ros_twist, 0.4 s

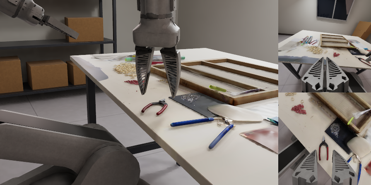R 476 -148 49, 10 9 -99, 67 -74 0, 67. L 381 251 152, 85 -13 -51, -7 -99 14, 8. Camera 107 -775 249, 43 86 -27, 89 -45 0

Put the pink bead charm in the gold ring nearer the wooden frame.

right_twist: {linear: {x: -0.007, y: -0.032, z: 0.048}, angular: {x: 0.00, y: 0.00, z: 0.00}}
right_gripper: {position: 0.069}
left_twist: {linear: {x: 0.016, y: -0.014, z: -0.010}, angular: {x: 0.10, y: 0.11, z: -0.17}}
left_gripper: {position: 0.010}
